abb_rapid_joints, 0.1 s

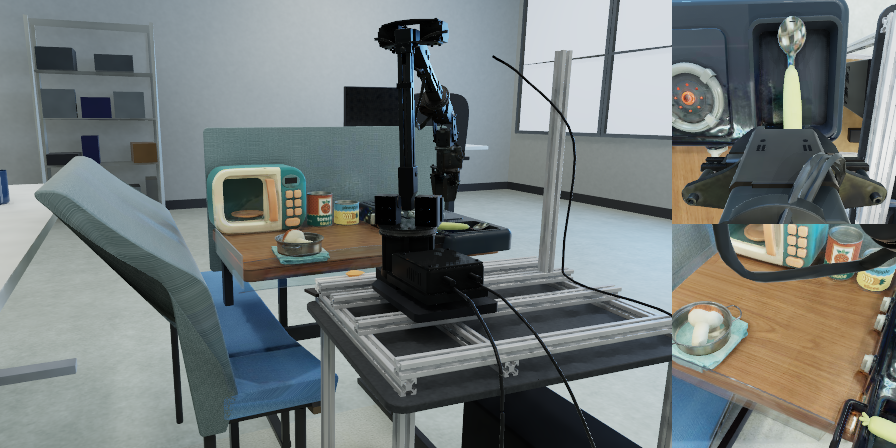R joints -43 -2 29 1 58 44, 211 -186 118, 4 -7 -100, -100 -5 -4, 35. Camera -755 377 278, 93 -31 -20, -32 -95 0
MoveAbsJ [-42.6,-2.4,29.0,1.4,58.4,43.6], vmax, fine, tool0;
g_MoveTo 35.3;

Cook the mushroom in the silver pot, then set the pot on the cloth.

MoveAbsJ [-41.6,-3.7,28.7,1.1,58.6,43.5], vmax, fine, tool0;
g_MoveTo 35.9;
